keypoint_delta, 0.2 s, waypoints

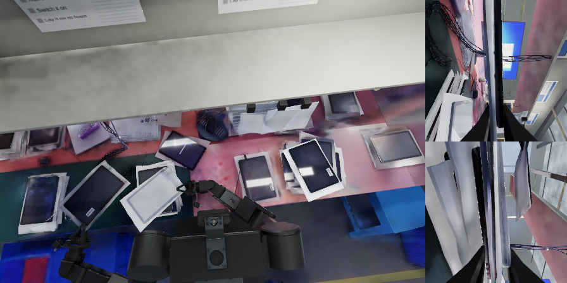R -194 1188 197, -100 -1 -10, 1 -100 1, 23. L -594 1066 15, 13 1 99, -2 -100 1, 12. Camera 1262, -1 93 37, 100 1 0

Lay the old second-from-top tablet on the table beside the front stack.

R498499502500496501500505500 L497496500501512499500489499
